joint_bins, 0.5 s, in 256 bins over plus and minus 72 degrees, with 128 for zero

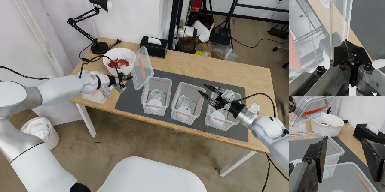R joints -131 -22 86 100 80 17 -24, 583 -123 290, 55 83 -12, 83 -52 22, 41. L joints -68 -40 130 -91 3 -12 -11, 672 261 169, 74 -47 -49, -19 55 -81, 2. Camera 37 7 924, 56 16 -81, 26 -97 -1

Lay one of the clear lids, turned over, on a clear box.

119 123 130 135 137 143 151 101 160 121 93 109 94 175 104 0
